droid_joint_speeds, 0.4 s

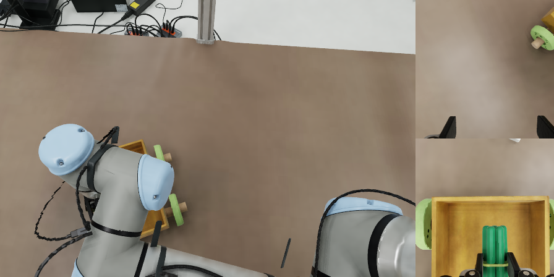R joints 21 -18 74 -108 108 232, 325 150 153, -12 -5 -99, -38 92 0, 29. L joints -67 -92 -139 -63 -129 -10, 370 490 333, 0 0 -100, -39 -92 0, 87. Camera 227 -29 834, 39 -2 -92, 4 -100 4

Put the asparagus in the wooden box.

[-0.02, -0.02, -0.11, 0.14, -0.01, 0.01, 0.97, 0.00, 0.00, 0.00, 0.00, 0.00, 0.00, 0.00]
